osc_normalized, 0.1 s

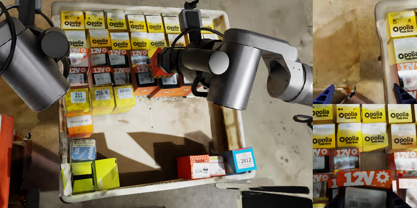R 419 -54 204, 49 4 -87, 10 -100 1, 49. L 444 255 188, 56 0 -83, 0 -100 1, 70. Camera 139 210 845, 23 -31 -92, -7 -95 31

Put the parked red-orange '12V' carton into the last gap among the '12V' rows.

[0.076, -0.026, 0.002, 0.006, 0.000, 0.013, 0.16, 0.000, 0.000, 0.000, 0.000, 0.000, 0.000, -0.35]
